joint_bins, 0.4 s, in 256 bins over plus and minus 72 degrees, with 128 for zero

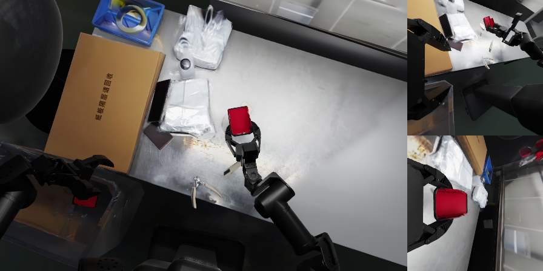R joints -28 -35 48 -106 -52 24 -29, 572 -64 92, 87 33 -38, 35 -94 0, 76. L joints -23 116 -48 -114 31 -33 -51, 284 343 198, 3 -57 -82, -92 30 -24, 94. Camera 315 15 1502, 13 3 -99, 19 -98 -1

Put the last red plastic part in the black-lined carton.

135 123 141 130 161 95 159 149 133 96 149 128 125 142 117 255
